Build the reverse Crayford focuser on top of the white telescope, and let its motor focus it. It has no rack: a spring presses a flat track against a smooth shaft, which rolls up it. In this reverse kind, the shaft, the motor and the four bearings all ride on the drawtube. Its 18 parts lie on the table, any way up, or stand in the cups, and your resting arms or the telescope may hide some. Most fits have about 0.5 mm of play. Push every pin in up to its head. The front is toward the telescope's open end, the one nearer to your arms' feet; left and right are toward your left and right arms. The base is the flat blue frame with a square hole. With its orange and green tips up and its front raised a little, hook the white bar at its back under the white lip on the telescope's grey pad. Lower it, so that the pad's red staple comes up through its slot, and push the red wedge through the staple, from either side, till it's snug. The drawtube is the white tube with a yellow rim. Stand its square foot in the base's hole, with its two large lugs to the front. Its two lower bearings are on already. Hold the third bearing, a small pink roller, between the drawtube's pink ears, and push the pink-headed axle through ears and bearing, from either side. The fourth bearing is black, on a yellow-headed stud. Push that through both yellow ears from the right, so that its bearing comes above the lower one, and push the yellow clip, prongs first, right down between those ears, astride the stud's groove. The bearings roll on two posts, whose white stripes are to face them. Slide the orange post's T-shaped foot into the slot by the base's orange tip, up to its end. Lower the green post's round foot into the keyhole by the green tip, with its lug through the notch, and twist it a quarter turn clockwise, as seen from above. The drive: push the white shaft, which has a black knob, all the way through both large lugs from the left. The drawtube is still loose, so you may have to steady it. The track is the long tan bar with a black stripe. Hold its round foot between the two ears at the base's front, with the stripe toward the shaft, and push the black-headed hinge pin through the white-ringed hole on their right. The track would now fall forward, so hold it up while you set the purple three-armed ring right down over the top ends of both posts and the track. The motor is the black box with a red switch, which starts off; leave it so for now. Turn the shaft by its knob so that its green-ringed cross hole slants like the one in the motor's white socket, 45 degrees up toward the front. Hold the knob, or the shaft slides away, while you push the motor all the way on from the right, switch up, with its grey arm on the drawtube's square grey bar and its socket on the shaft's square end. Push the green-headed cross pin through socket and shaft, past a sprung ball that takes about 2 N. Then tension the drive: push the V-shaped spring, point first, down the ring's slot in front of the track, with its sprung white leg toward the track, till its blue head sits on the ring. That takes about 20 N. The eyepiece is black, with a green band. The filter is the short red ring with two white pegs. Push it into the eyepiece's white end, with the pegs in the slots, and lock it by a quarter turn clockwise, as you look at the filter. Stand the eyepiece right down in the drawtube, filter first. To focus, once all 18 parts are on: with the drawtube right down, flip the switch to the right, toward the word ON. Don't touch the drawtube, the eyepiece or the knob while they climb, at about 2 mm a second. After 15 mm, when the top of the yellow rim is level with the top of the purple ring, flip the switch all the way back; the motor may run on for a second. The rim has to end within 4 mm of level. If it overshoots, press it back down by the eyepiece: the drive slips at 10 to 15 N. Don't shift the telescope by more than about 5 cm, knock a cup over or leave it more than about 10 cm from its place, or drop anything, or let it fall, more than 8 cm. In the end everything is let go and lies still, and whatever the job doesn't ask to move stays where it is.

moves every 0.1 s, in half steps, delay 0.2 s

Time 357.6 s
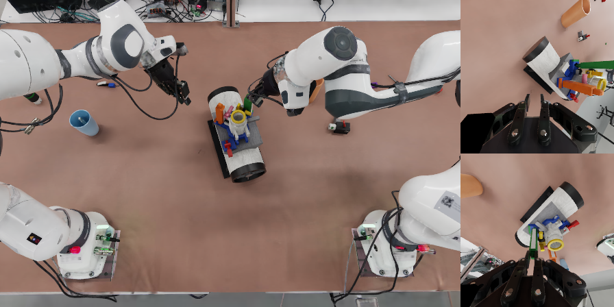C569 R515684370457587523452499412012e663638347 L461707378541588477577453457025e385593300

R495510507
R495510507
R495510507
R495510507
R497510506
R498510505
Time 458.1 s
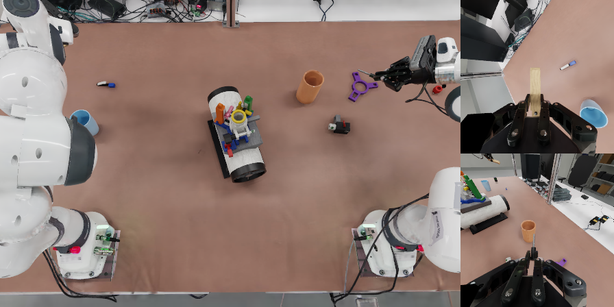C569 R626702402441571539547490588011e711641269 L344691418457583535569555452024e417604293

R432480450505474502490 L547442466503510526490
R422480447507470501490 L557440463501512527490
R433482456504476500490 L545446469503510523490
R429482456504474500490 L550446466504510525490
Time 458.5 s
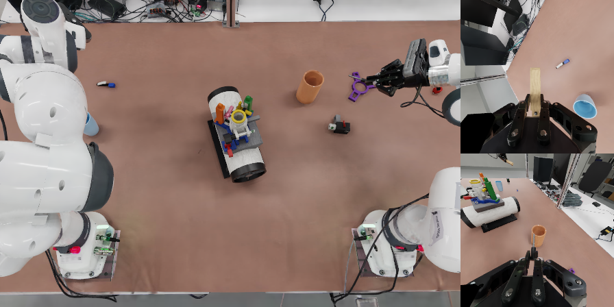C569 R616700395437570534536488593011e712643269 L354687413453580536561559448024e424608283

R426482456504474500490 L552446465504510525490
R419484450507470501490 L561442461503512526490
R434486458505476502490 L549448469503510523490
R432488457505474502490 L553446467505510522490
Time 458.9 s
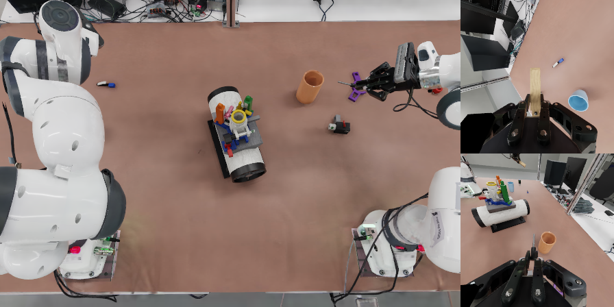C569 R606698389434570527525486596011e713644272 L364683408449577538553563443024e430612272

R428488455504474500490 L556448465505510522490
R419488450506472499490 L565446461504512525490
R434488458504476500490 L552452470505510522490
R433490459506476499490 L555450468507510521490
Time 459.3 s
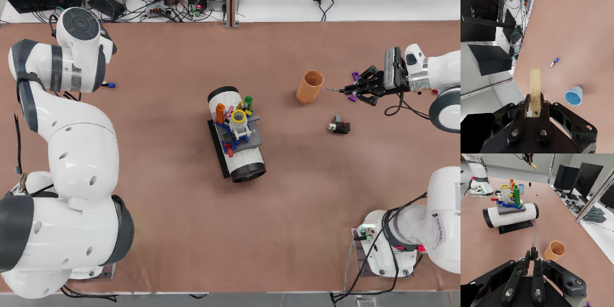C569 R594697383431569520512483598011e713645278 L375678403445573540543566438024e433618261

R430494458506476499490 L558450464505510522490
R423494453507474501490 L568450461505512522490
R436494462507478501490 L555454468506510520490
R433496463507478501490 L560454468506510520490
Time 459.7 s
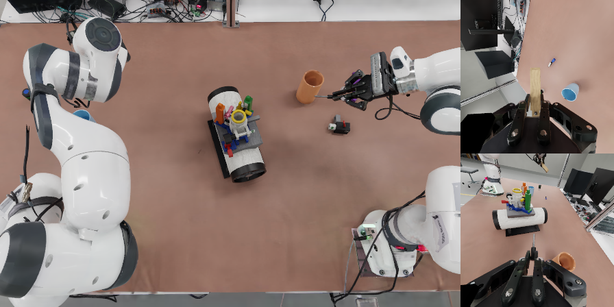C569 R584697377429569514502482598011e713645283 L383676398442570542536568436024e435622253

R431500464509480500490 L563454469506512520490
R422502460509478500490 L572452466504512520490
R436506469509482500490 L563456473505510518490
R437514470510482497490 L569456472505512518490
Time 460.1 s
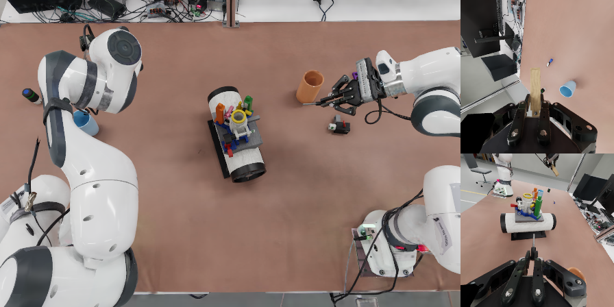C569 R574697371427568507491480598011e712645291 L393673392440566545527570433024e434627244

R435522471509484495490 L573458472506512520490
R428526471511484494490 L583458469504514520490
R443526478511488494490e470478562 L569464477505512518490
R439532480510490493490e461468566 L573466475506512520490
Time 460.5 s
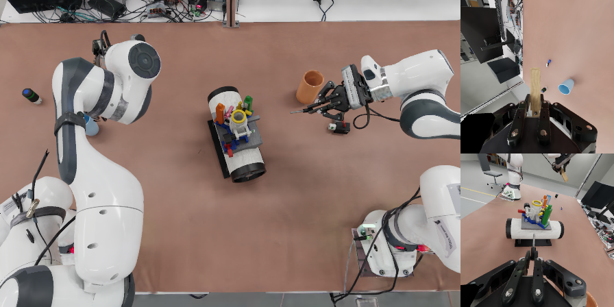C569 R562697365425567501482479596011e710646300 L402669387438563548518570431024e433631237

R439538483509494491490 L576468473504512520490
R431542482507494492490 L585470468503514523490e495536466
R445538491508496489490 L573472475503512519490
R447544494508498489490 L576474473505512518490
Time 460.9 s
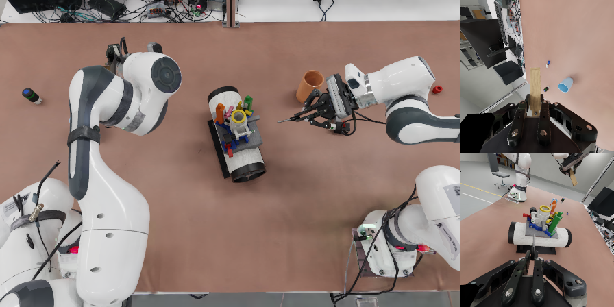C569 R551700358425565496474476594011e705644311 L414666381437558551507571430024e431635231

R447548499509500491490 L578474472503512519490
R444554496509502491490 L587474467504514520490
R456548499509502491490 L573478475505512518490
R462548502508502489490 L578480472503514519490
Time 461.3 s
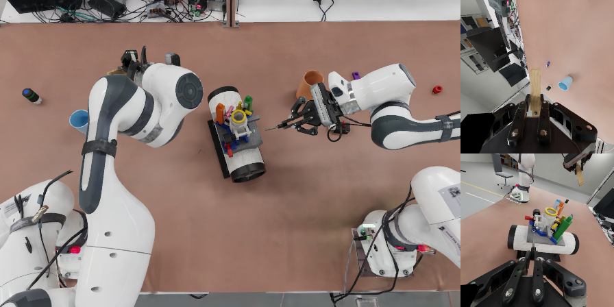C569 R543704355425566494472476593011e698640320 L423665377436554554499570429024e429636227

R467546506509504491490 L580480471503514519490
R467550506509504491490 L589480466502516521490
R476544506509502491490 L574482474501512520490
R487530509509502491490 L578484472501514520490
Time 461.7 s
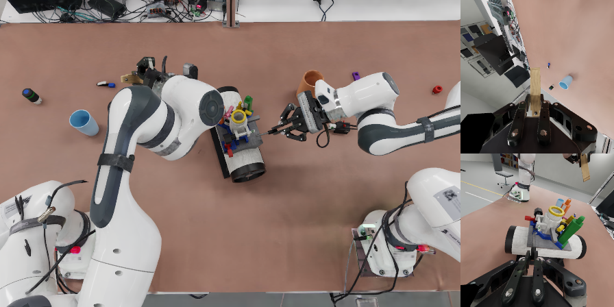C569 R536710352425566494472477593011e689635327 L434663372436550558490570429024e428638224

R496516514509502491490 L581486473501514522490e513546491
R503508514508504494490 L589488468500518525490e515546490
R507508512508504494490 L574488474501514522490
R506506511506502494490 L576490473501516522490
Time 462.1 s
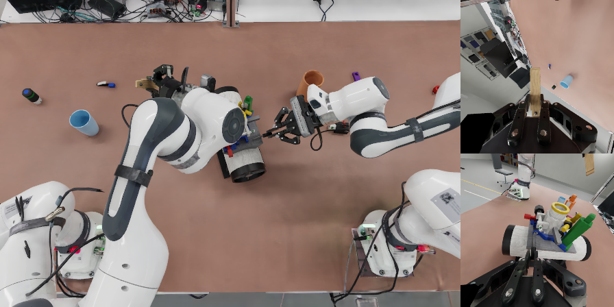C569 R532714352426567494471476593011e682631331 L445662367436546561482568429024e427640223

R505508509506502494490e489484497 L580492471500516525490
R505506509506502494490 L589494468498518526490
R504506507 L574496474499516523490
R502504504 L578498472497516524490
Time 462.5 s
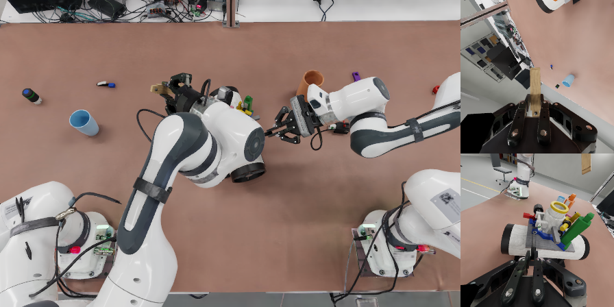C569 R533714353427568496472475593011e682630331 L455662362437542565472566430024e428643222

L580502471496518527490
L589504468497520529490
L575504475497516524490
L577508475498516526490
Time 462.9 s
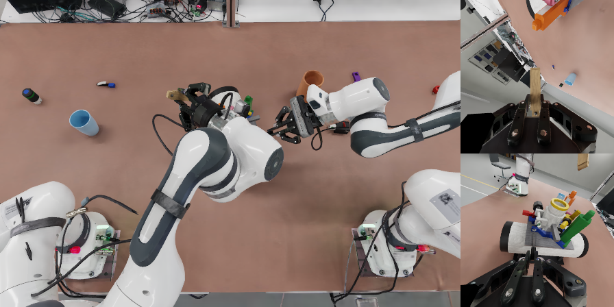C569 R534715353428569498472474592011e680628330 L466661356438537569461562432024e428644221

L580512475497518529490
L591516474496520531490
L575516483497516529490
L577520483497518529490
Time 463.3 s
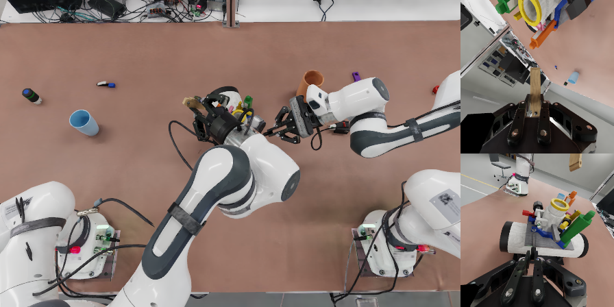C569 R533715353428570498472474592011e680628330 L478663350442533574449556435024e429646221

L580522484496518531490
L570522490497516529490
L570526490498516530490
L570530490498518530490
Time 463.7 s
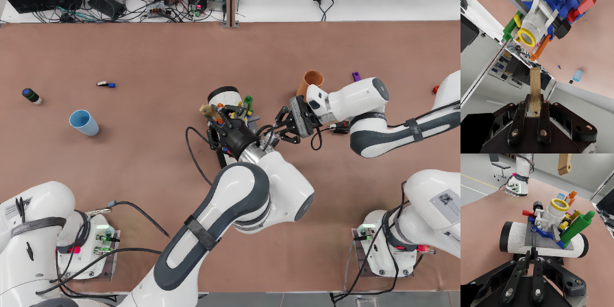C569 R533715353428569498472474592011e680628330 L488664345445529579438550439024e430648222

L568534491496518531490
L568538491496518531490
L562540494498518530490
L558542498499518532490e517528511
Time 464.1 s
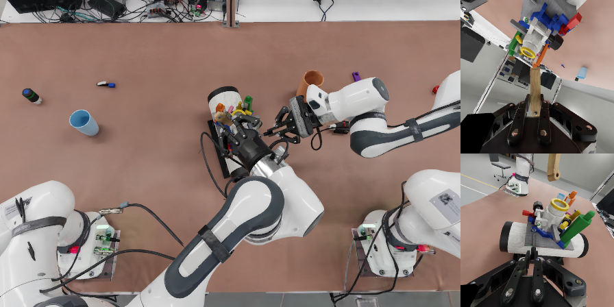C569 R533715353428569498472474592011e680628330 L496667342449525582430543443024e431649222

L554544503499520532490e515526508
L553548506496520531490
L549552508493520529490
L546552509493520529490
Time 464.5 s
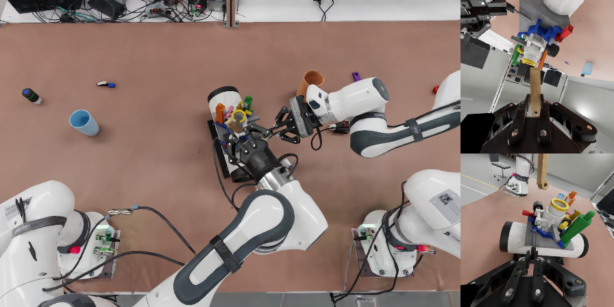C569 R533715353428569498472474592011e680628330 L503672339453519586420533449024e431651222

L542554511495520528490
L538556511495522530490
L531560515495522530490
L523564517496522531490
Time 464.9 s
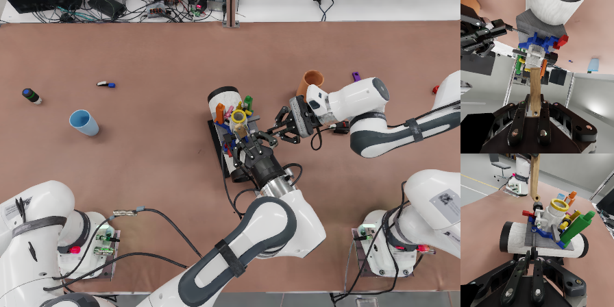C569 R533715353428569498472474592011e680628330 L508676338458517589414525455024e431652222

L512564518496520531490
L503560519497518529490e494514489
L501552518498516526490e492510489
L499542514497512520490
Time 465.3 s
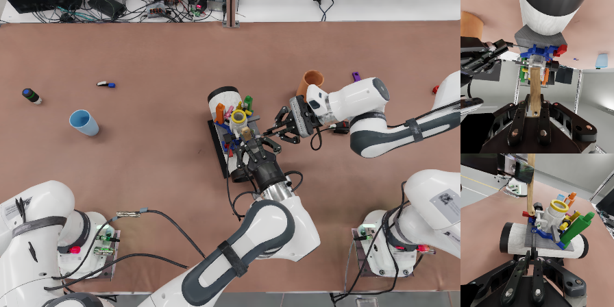C569 R533714353428569497472474592011e680629331 L511683339464515592409515462024e431653221

L498540513496512518490
L498536513495510516490
L498538513495512516490
L497540511493512517490
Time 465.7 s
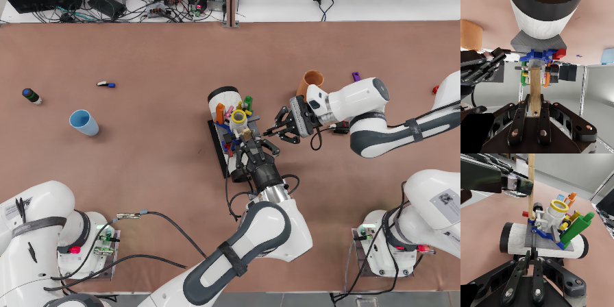C569 R533714353427569497472474592011e680629331 L512687340468512594406509467024e431654220

L495542512494512519490
L495538512495510516490
L494532510496508514490e498492501
L496528509495506512490e499492503
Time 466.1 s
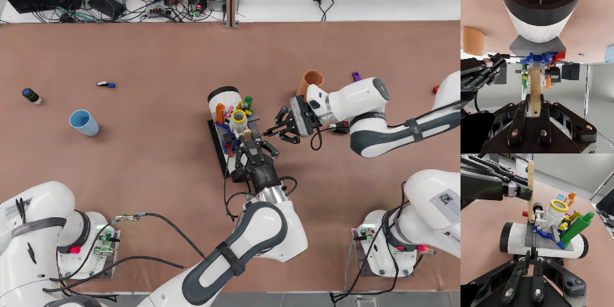C569 R533714353428569497472474592011e680629331 L512689340470512595405506470024e430654220

L496526509496504509490
L496526509492504506490
L496526509492504506490
L496526509492504506490
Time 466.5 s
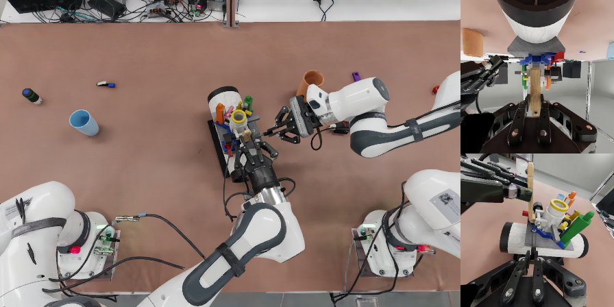C569 R533715353428569497472474592011e681629330 L512689340471510595404503471024e430654219

L495524507494502506490
L497516506496502505490
L499508503
hold
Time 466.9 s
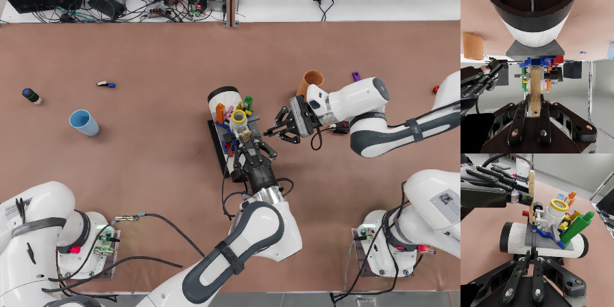C569 R533715353428569497472474592011e681629330 L511693341472511595404501472024e429654219

hold
hold
hold
hold
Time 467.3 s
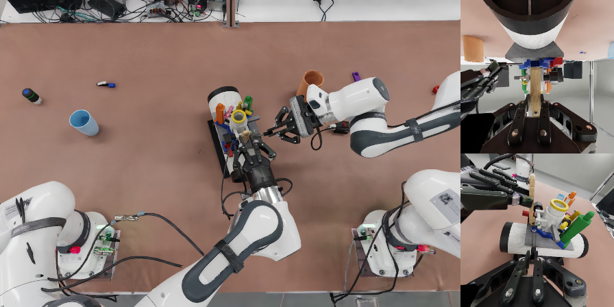C569 R533715353428569497472474592011e681629330 L511693341473512595404500473024e429653219

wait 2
L498500501504500495490
L496500500507500492490
L493502499510500485490
L491502500513500482490
L490502498515500481490e493518488
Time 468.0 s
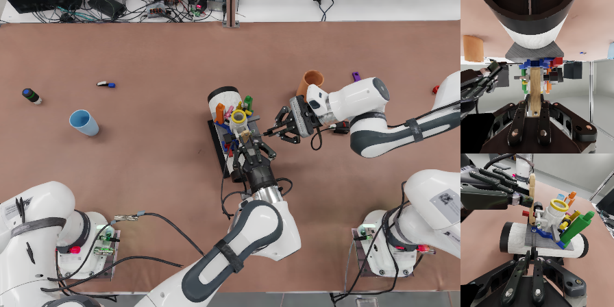C569 R533715353428569497472474592011e681629330 L511693341473512595404501472024e429653219

L491500496517500482490e492520486
L493500495516500487490
L495502496511500492490
L496500497509500495490
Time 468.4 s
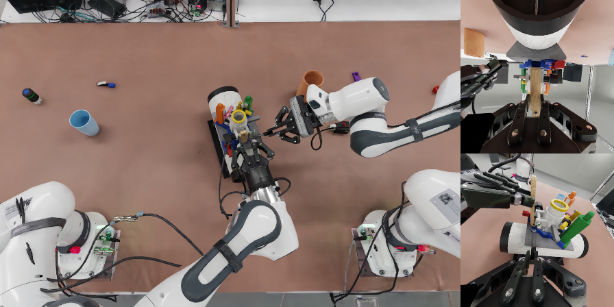C569 R533715353428569497472474592011e681629330 L510694341473510596405510472024e429653219

L497498499509500495490
L497500499509500495490
L497502499509500495490e499506498
L497504499507500496490e499504498
L497506499506500494490
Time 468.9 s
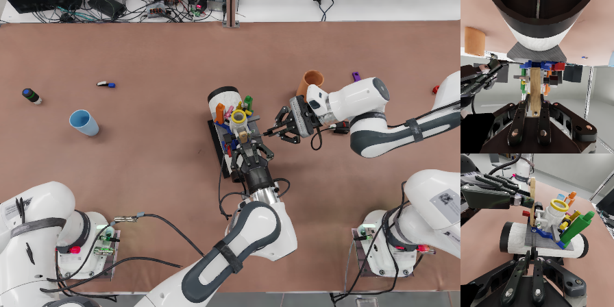C569 R533715353428569497472474592011e681629330 L510694341473510596405511472024e429654219

L495506498504500495490
L493506499
L490506498
L489506497e496486500
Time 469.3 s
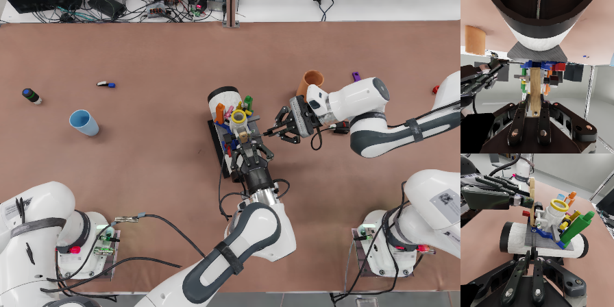C569 R533715353428569497472474592011e681629330 L510694341474508596404511473024e429654219

L487506498e496482500
L486506496
L491506496497498499490
L494506497495498503490
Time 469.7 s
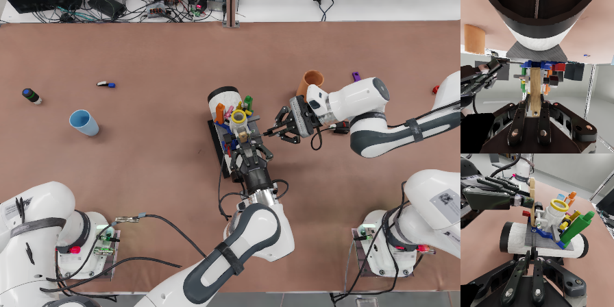C569 R533715353428569497472474592011e681629330 L509695341475506596404511474024e429653219

L499504498495498507490
L501504502495498512490
L502504504494496514490e512476523
L505504504494496514490e516474525
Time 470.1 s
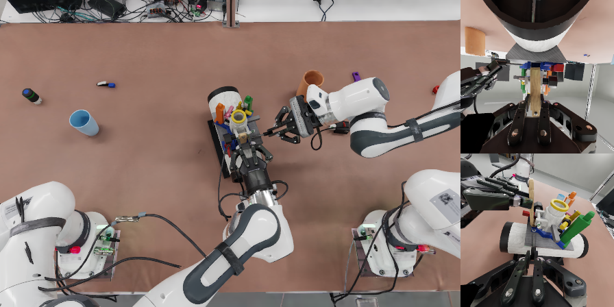C569 R533715353428569497472474592011e681629330 L510695341475507597404508475024e429652219

L501506506492494511490
L501506506492494506490
L500504504494494506490
L500504504496494505490
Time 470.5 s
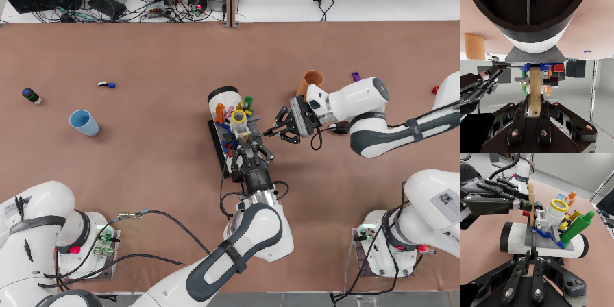C569 R533715353428569497472474592011e681629330 L511696342475508597403502475024e430650221

L499504503495494503490
L499504503496494502490
L499504503496494502490
L499504503496494500490e510484519
